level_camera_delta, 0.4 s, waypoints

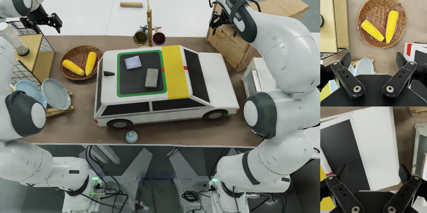R 274 619 696, -1 100 -1, 99 1 -11, 87. L -522 619 729, -9 98 20, 99 7 11, 88. Camera 979, -1 88 48, 100 2 0

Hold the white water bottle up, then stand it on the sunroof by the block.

L330490522534470505500
